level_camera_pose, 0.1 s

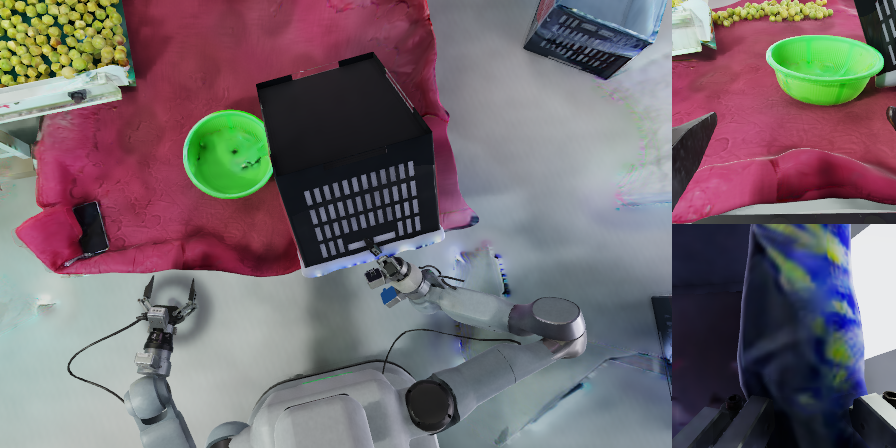R 89 1177 156, -60 -67 44, 20 -66 -72, 13. L -399 1310 74, 7 27 96, 100 1 -7, 101. Camera 1843, 2 99 16, 100 -2 0
R522794289440433544520434428013 L400827269507527596600501493101

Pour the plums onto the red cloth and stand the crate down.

R522794292441433545519434427000
